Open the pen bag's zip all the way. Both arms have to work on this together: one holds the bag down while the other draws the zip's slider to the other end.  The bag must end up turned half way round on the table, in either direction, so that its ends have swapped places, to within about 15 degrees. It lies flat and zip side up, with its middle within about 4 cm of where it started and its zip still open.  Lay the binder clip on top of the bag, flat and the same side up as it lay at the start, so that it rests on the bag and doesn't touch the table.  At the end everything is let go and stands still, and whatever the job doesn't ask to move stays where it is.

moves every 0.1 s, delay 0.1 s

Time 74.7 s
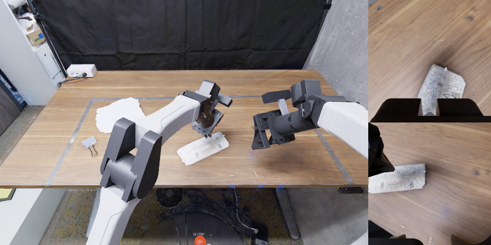C546 R567634346460580545588519544072 L523655372534585539575501434000

L459491499499485500516
L451490500499482499511
L443491503500479500506
L456498502499483500500
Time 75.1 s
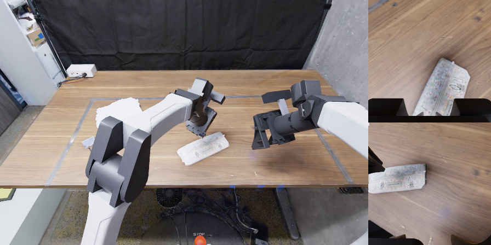C546 R567634346460580545588519544072 L515650370531585543581500441018

L458502499498484500510
L457503497497483500511
L450502494497481500506
L459501498498484500500
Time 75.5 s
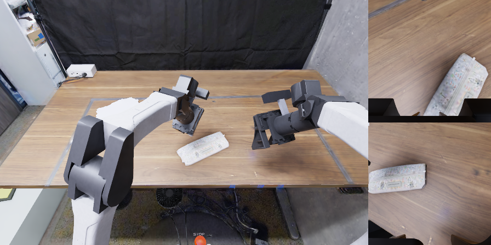C546 R567634346460580545588519544072 L503648370525584547588500453029

L458500498499484500509
L457502496498483500510
L450504494497481500506
L459505496498484500500
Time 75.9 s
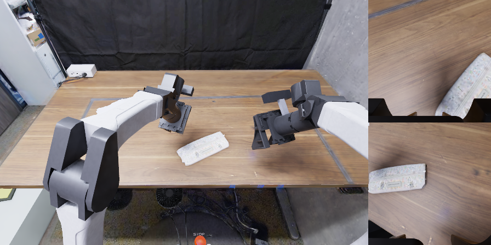C546 R567634346460580545588519544072 L494646370519584551593500464040

L458505496498484500510
L456505495498483499510
L450505494498481499506
L459505495498484499500
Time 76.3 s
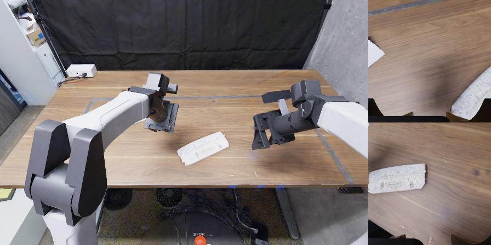C546 R567634346460580545588519544072 L480644369511584553598500480051

L459506495499484500510
L458507494498484499510
L451508492498482499506
L459509494498485500500
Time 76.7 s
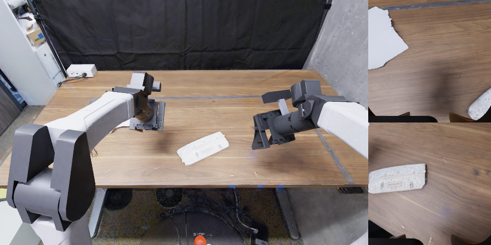C546 R567634346460580545588519544072 L469643369504584555600499494062

L459509493498484500510
L459510493498484499510
L453511492498482499505
L460510494498484499500
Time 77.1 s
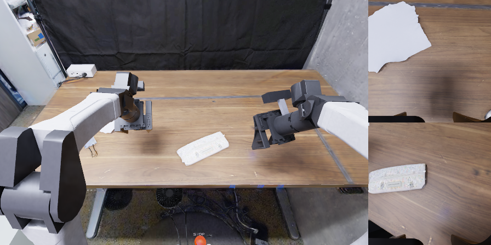C546 R567634346460580545588519544072 L457643368497584555600499508073

L460511494498484499500
L459512494498484499500
L453513493498482499500
L461514493498485499500
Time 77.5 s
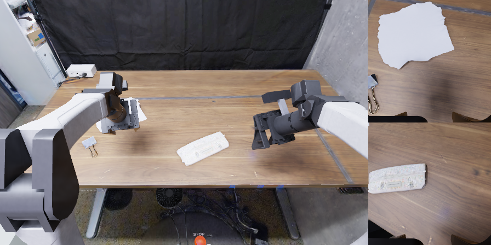C546 R567634346460580545588519544072 L445643368489583554598499522071

L462516493497484499500
L461519493497484498500
L453521494497481498500
L462521495497485499500
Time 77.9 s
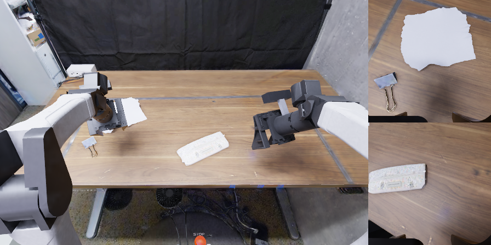C546 R567634346460580545588519544072 L434642367482583553594498535071

L462524497496485499500
L465527499496485498500
L464528500496485498500
L463525500497485498500
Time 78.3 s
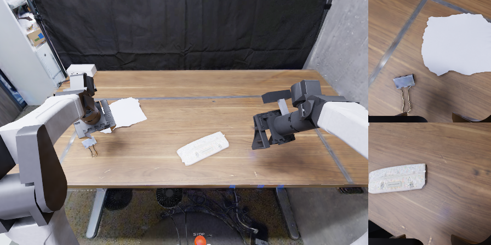C546 R567634346460580545588519544072 L425644367476583551589498545071

L471519502498488499500
L477518503498490499500
L480518503498491499500
L480520501498491498500
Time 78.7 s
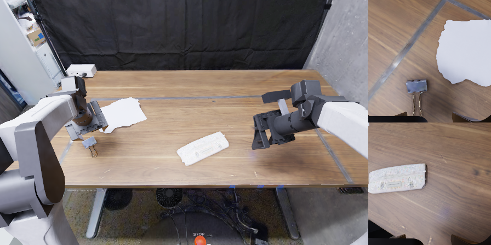C546 R567634346460580545588519544072 L417646367472583548584498554071

L480520499497491498500
L481520500497492498500
L482519500497492499500
L483520499497493499500
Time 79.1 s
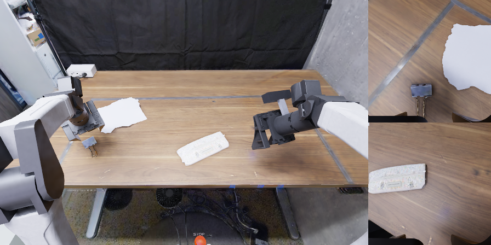C546 R567634346460580545588519544072 L413647368469583546581497559071

L484520498497493498500
L486520497497494498500
L488518498497495498500
L491518498497496499500
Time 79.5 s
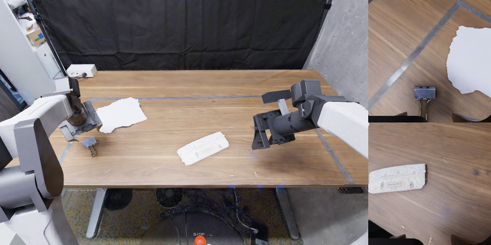C546 R567634346460580545588519544072 L410648368468583546579497561071

L491518498497496499500
L491518498497496499500
L492518498497496498500
L493516498497496499500
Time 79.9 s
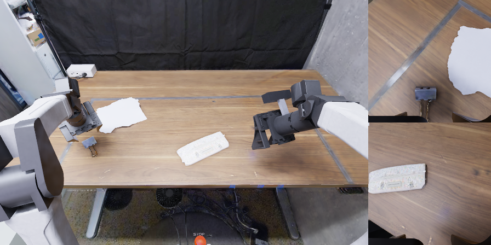C546 R567634346460580545588519544072 L410649368468584544579497562071

L495509498499497499500
L498502500
hold
hold
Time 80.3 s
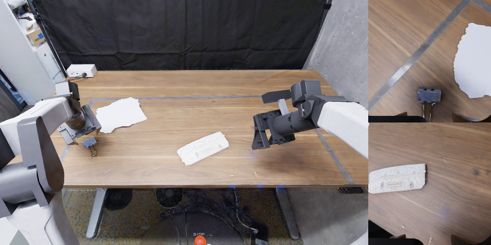C546 R567634346460580545588519544072 L408652367467585542577498564071

hold
L495509506499501500500
L491516511498502500500
L490517512497502499500
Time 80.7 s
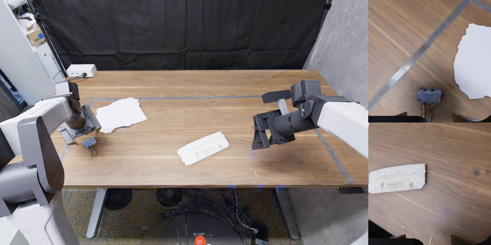C546 R567634346460580545588519544072 L408652367467585542576497564071

L493519508496502499500
L497516506497503499500
L499515505497503499500
L500514504497503499500
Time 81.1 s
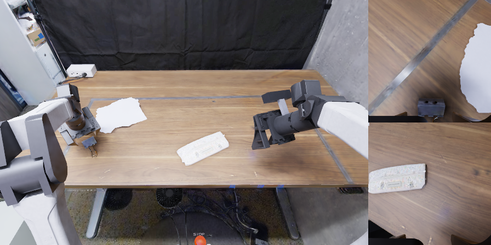C546 R567634346460580545588519544072 L405658371467586540576499565071

L500513504498503499500
L500511504498503499500
L499510504498503499500
L499509504499503499500
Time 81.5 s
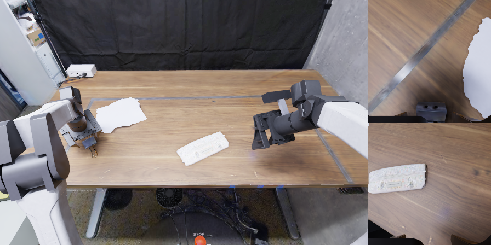C546 R567634346460580545588519544072 L404662371468587538576500565071

L500508503498503499500
L501508503499503499500
L501506503499503499500
L502504501499503499500
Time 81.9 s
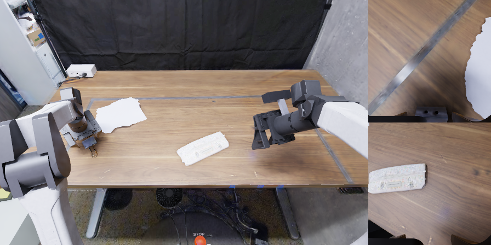C546 R567634346460580545588519544072 L403664372468587537576500565071

L502503501499503499500
L502503501499503499500
L502503501499503499500
L502503501
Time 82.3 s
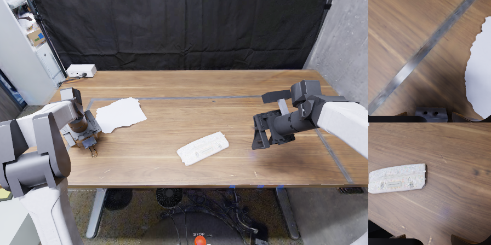C546 R567634346460580545588519544072 L403665372468587537576500565071

L502502500
hold
hold
hold
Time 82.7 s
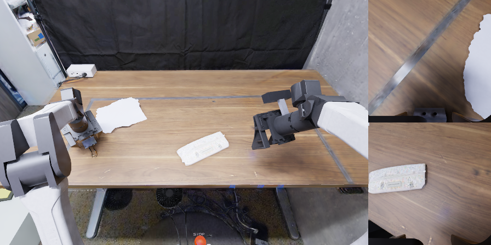C546 R567634346460580545588519544072 L404665373470588537578500563071

hold
L500500500500499500493
L500500500500500500493
L500500500500500500487
L500501499500499500487
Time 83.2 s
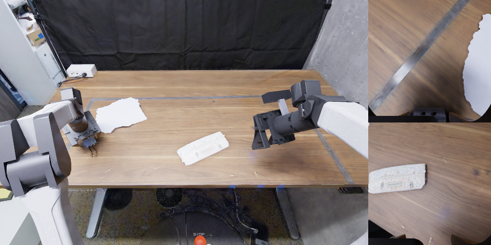C546 R567634346460580545588519544072 L404665373470588537578500563061

L500501499500499500487
L500501499500499500487
L500501499500500500493
L500501499500500500487
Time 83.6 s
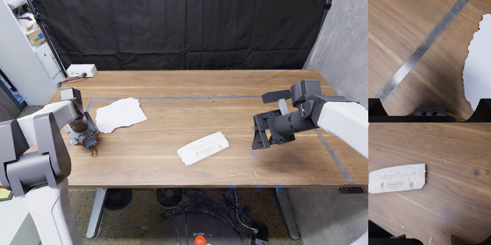C546 R567634346460580545588519544072 L404665373470588537578500563045

L500501499500500500493
L500501499500500500493
L500501499500500500493
hold
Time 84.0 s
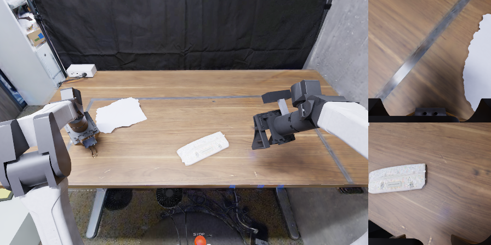C546 R567634346460580545588519544072 L404665373470588537578500563044

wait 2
L500501498
L500501498
L500501498
L500501498
L500501498
L500501498
L500501498
L500501498
hold
L500496498
L500491499501500500490
L500478499504500501490
L500466499506500502490
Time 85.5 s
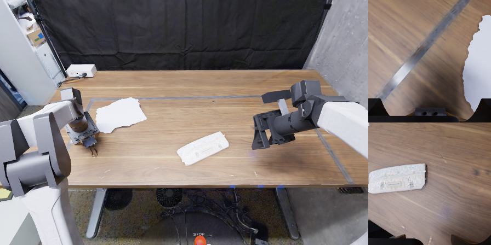C546 R567634346460580545588519544072 L404665373470588538578500563044

L514461501507505502490
L528458505507510502490
L533459508507512502490
L543462510506515502490
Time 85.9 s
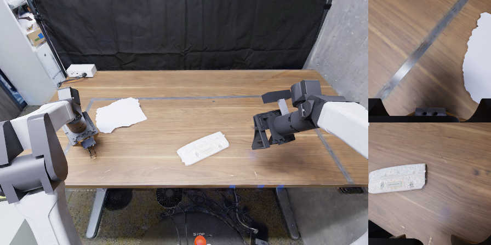C546 R567634346460580545588519544072 L406661369470587539579500562044

L550466508505517501490
L552468506504518501490
L540470506505515500490
L539470506505515501490
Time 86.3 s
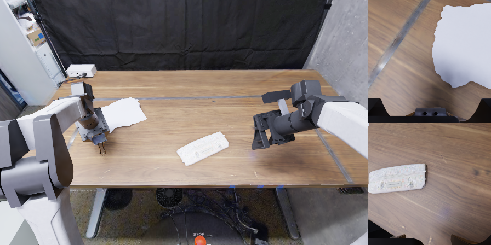C546 R567634346460580545588519544072 L419656371476587543587500549044

L542470504505515501490
L549469504505517501490
L542471505505515500490
L542472505505515500490
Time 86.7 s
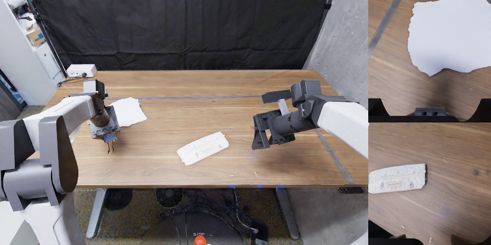C546 R567634346460580545588519544072 L430653371482587546593500537044

L543474503504515500490
L550473502504517501490
L543474503505514500490
L543474504506515500490
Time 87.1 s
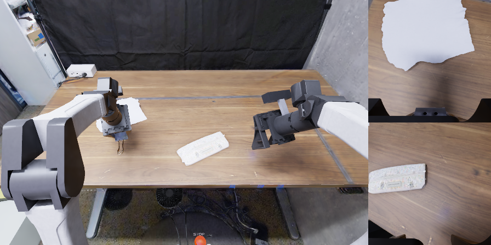C546 R567634346460580545588519544072 L442652371488587547597500524044

L543474503506515500490
L549475502505517500490
L543476502505514500490
L544476502505515499490
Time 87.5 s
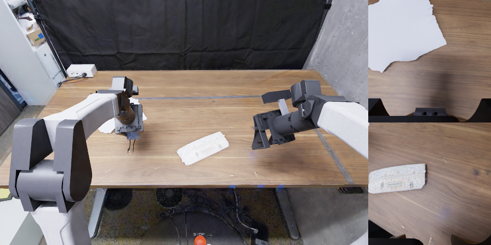C546 R567634346460580545588519544072 L452651371494587549599500512044

L544476504506515499490
L551476504506517499490
L544476505506514499490
L545476506506515499490
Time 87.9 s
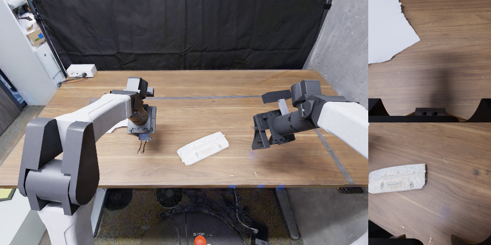C546 R567634346460580545588519544072 L464651370500588548600500499044

L546477509506515499490
L553479510506517498490
L546483509505515498490
L546491506504515499490
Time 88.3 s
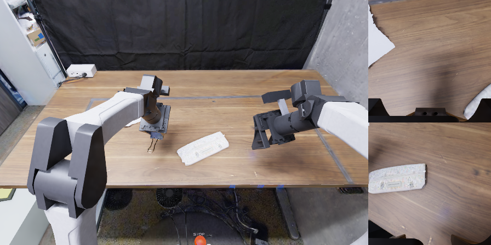C546 R567634346460580545588519544072 L477648370508586550599500483044

L547495505503515499490
L554495506503517499490
L547491506503515498490
L547491505503515498490
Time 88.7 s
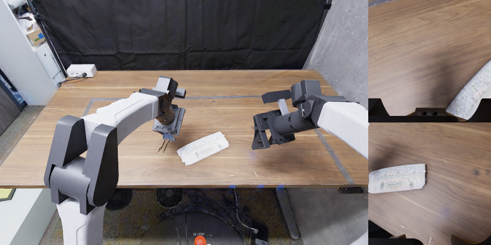C546 R567634346460580545588519544072 L489650370515587547595500470044

L548493506504515499490
L554495506504517499490
L547495503503515499490
L547496502503515498490
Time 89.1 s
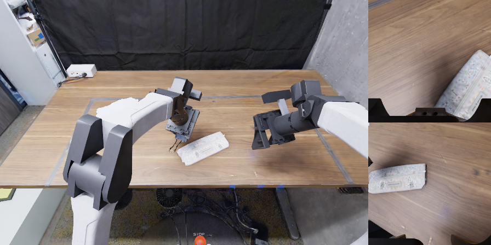C546 R567634346460580545588519544072 L501652370521587545590501457044

L545495504503515498490
L546495504503515498490
L545495502503514498490
L536494502503511498490
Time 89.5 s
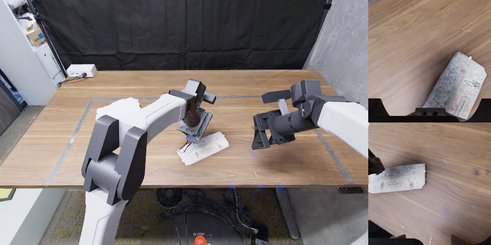C546 R567634346460580545588519544072 L511654370526587542584500446044

L532493502503509498490
L528492503503508498490
L528492503503508498490
L527492502503508498490
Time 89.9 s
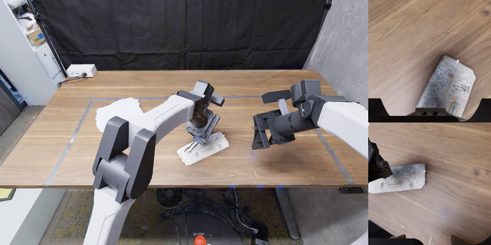C546 R567634346460580545588519544072 L517655370529587540581500441044

L526493502503508498490
L525493502503507498490
L524492502503507498490
L524492501503507498490
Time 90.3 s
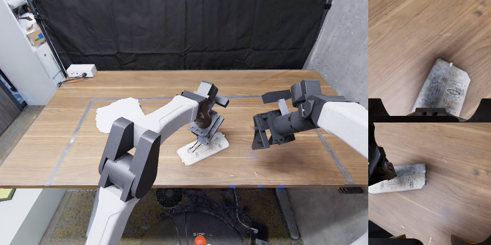C546 R567634346460580545588519544072 L521656371531587539578500437044

L522491501503506498490
L520491501503505498490
L517491501503504498490
L516490502503503498490
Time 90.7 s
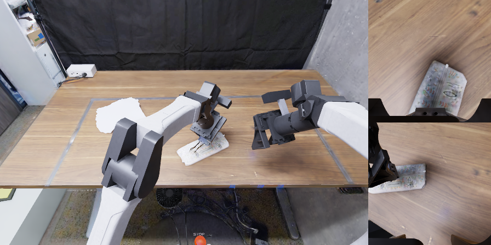C546 R567634346460580545588519544072 L522657370532587538576500435044

L516491502502503498490
L516491502503503498490
L514492501502503498490
L509494500
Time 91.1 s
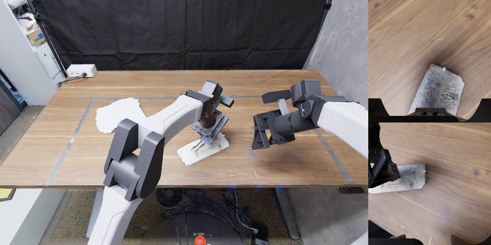C546 R567634346460580545588519544072 L525655371533586538575501434044

L504496502
hold
L498502500
L498502500
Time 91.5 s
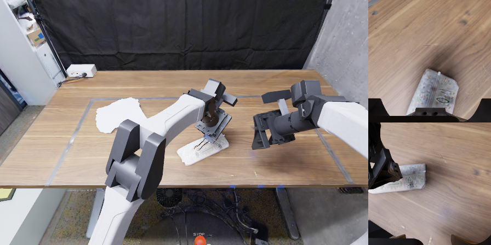C546 R567634346460580545588519544072 L527654371535585539574500433043

hold
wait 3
L499508500499499501490
L499517500498499502490
L499521500497499502490
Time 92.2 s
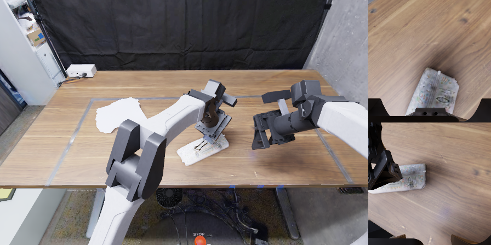C546 R567634346460580545588519544072 L527655371534586538574500433043

L499521500497499502490
L500513502
L500506503
L501500503
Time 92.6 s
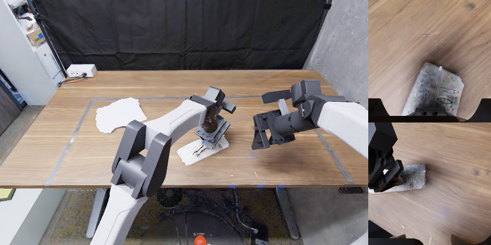C546 R567634346460580545588519544072 L526662370532588534574499433043

L501500503
L500501502500499500525
L500501502500499500525
L500501502500499500519
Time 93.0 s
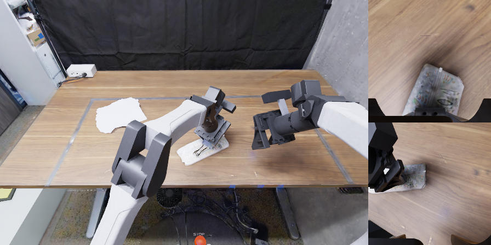C546 R567634346460580545588519544072 L527662370532588535574499433059

hold
hold
hold
L499493501501499499500
